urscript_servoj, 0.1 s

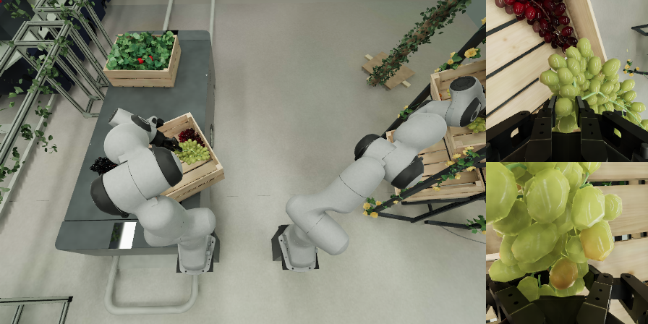R joints -48 45 -16 -60 -27 141 -71, 427 -1041 376, -4 -75 -66, -22 -63 74, 37. L joints 11 -4 16 -138 -31 113 1, 408 340 212, -1 -56 -83, -2 -83 56, 22. Camera -183 26 1204, 46 -1 -89, -2 -100 0
servoj([-0.8391, 0.7844, -0.2730, -1.0440, -0.4746, 2.4675, -1.2359]) # right
rq_move(143) # right
servoj([0.1937, -0.0724, 0.2818, -2.4134, -0.5497, 1.9747, 0.0228]) # left
rq_move(189) # left

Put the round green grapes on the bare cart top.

rq_move(230) # right
servoj([0.1937, -0.0736, 0.2818, -2.4137, -0.5498, 1.9738, 0.0223]) # left
rq_move(255) # left
